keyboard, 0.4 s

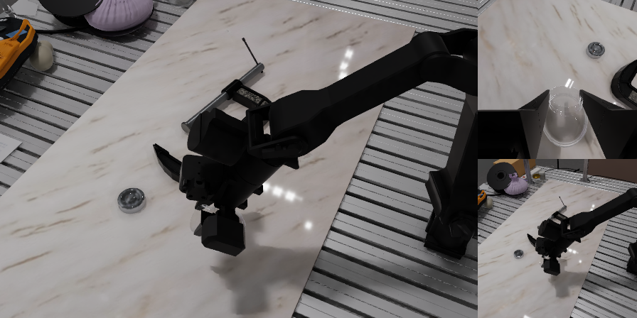R -86 648 452, -57 82 -2, -3 0 100, 42. Camera 737, -3 74 67, 100 4 0

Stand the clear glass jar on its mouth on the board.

> a7 f12 s1 l17 x42
